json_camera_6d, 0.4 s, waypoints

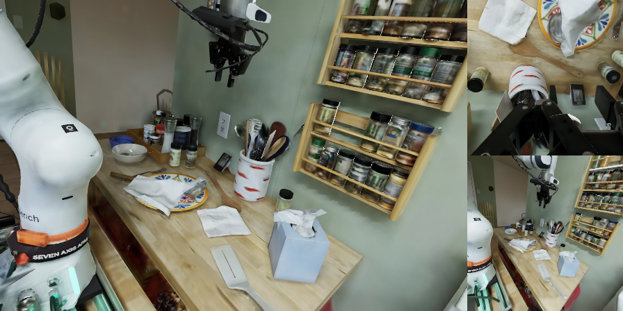R -27 -218 737, -19 82 53, -74 -48 47, 46. Camera 514, 17 -91 -37
{"arm": {"position": [-0.027, -0.218, 0.737], "rotation": [-0.642, 0.307, -0.703, -0.742, -0.478, 0.469], "gripper": 0.046}}

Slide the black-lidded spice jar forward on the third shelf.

{"arm": {"position": [0.141, -0.238, 0.683], "rotation": [-0.679, 0.556, -0.479, -0.726, -0.412, 0.550], "gripper": 0.047}}
